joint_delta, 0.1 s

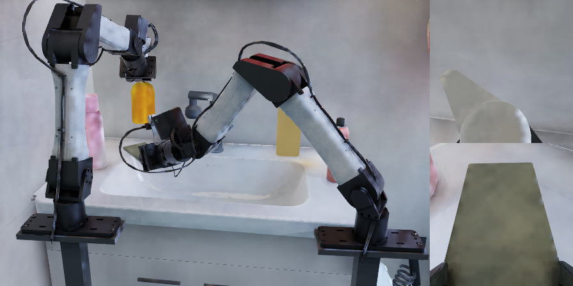R joints 66 133 78 28 27 12, 311 199 183, 74 54 -40, 60 -80 1, 65. L joints -8 102 81 -13 -10 -6, 522 269 352, 84 7 -55, 8 -100 -1, 25. Camera -853 -76 659, 93 9 -35, 9 -100 0

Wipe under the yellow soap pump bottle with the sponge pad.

R500500500500500500460 L499475520483499501475
